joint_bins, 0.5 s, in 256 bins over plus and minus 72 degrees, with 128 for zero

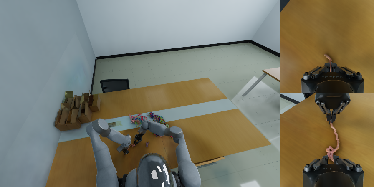R joints -1 82 -73 54 26 11 -64, 388 107 13, -43 48 -76, 74 67 0, 16. L joints -36 -66 129 -110 53 -30 20, 296 214 14, -12 12 -98, 72 69 0, 5. Camera -44 44 1339, 68 -2 -74, -5 -100 -2

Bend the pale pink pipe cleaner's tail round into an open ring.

127 128 129 128 127 128 128 0 131 134 122 131 74 147 146 3
